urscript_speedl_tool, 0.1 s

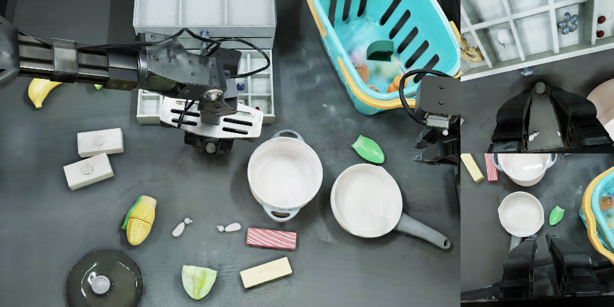R 271 704 278, -45 89 7, 16 0 99, 11. L -25 836 336, -1 100 0, 99 1 -17, 17. Camera 850, 1 93 36, 100 -1 0

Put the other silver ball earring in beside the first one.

speedl(in_tool([0.000, 0.000, 0.000, 0.00, 0.00, 0.00]), a=5) # right
rq_move(213) # right
speedl(in_tool([0.006, 0.012, -0.011, 0.00, 0.00, 0.00]), a=5) # left
rq_move(255) # left
